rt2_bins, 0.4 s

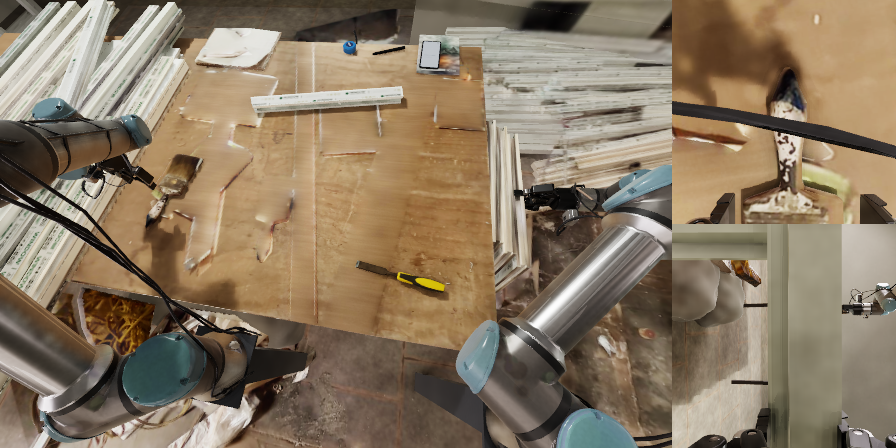R 651 -451 -24, 2 99 -14, 0 14 99, 44. L 470 780 114, 0 0 -100, 14 99 0, 87. Camera 73 8 859, 41 14 -90, 16 -98 -8

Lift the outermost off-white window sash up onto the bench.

0 129 123 194 130 127 126 242 128 128 128 128 128 128 1
